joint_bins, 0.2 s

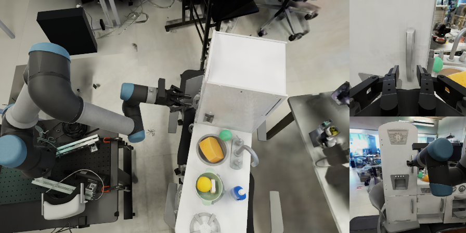R joints -170 -47 107 -221 -102 4, 725 206 246, 95 -5 -31, -6 -100 0, 32. Camera 633 -270 1133, 3 41 -91, 100 -7 0

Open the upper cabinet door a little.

127 131 124 129 129 128 78
